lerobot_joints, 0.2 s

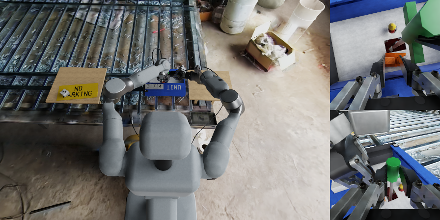R joints 29 63 -98 45 106 14 -53, 730 -26 186, 35 89 -31, 93 -37 -4, 22. L joints -34 -81 77 -56 -153 40 -53, 704 7 116, 34 -3 -94, -10 -99 -1, 24. Camera -197 8 1206, 51 -1 -86, 2 -100 3
{"right_j1.pos": 29.1, "right_j2.pos": 63.3, "right_j3.pos": -97.5, "right_j4.pos": 44.8, "right_j5.pos": 106.0, "right_j6.pos": 13.9, "right_j7.pos": -52.9, "right_grip.pos": 22, "left_j1.pos": -34.3, "left_j2.pos": -81.1, "left_j3.pos": 77.0, "left_j4.pos": -55.9, "left_j5.pos": -153.0, "left_j6.pos": 40.4, "left_j7.pos": -53.2, "left_grip.pos": 24}

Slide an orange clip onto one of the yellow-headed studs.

{"right_j1.pos": 29.1, "right_j2.pos": 63.3, "right_j3.pos": -97.5, "right_j4.pos": 44.8, "right_j5.pos": 106.0, "right_j6.pos": 13.9, "right_j7.pos": -52.9, "right_grip.pos": 0, "left_j1.pos": -33.7, "left_j2.pos": -80.9, "left_j3.pos": 76.0, "left_j4.pos": -56.1, "left_j5.pos": -152.8, "left_j6.pos": 40.5, "left_j7.pos": -53.7, "left_grip.pos": 30}
